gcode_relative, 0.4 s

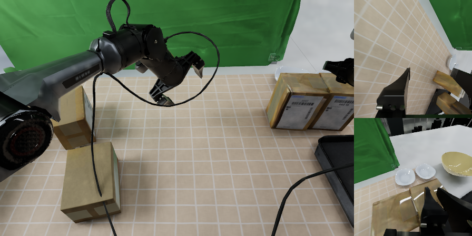R 460 -418 178, 75 -36 -56, -45 -90 -2, 22. L 473 -8 129, 39 -36 -84, 44 -73 52, 99. Camera 14 1 519, 67 2 -75, 0 -100 -2

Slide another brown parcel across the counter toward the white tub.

T1 G91 G1 X-0.2 Y0.2 Z-0.4 A0.0 B0.0 C0.0 S21.7
T2 G91 G1 X-16.9 Y118.6 Z20.6 A12.9 B1.9 C-6.4 S99.1
